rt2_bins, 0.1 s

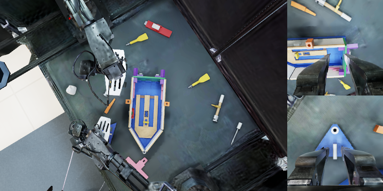R -198 -46 32, 0 1 -100, 74 67 0, 23. L -9 98 193, 0 0 -100, 59 81 0, 24. Camera -4 -55 863, 5 8 -100, 85 -52 0

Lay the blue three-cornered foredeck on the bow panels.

0 128 128 128 128 128 128 162 128 128 128 128 128 128 160
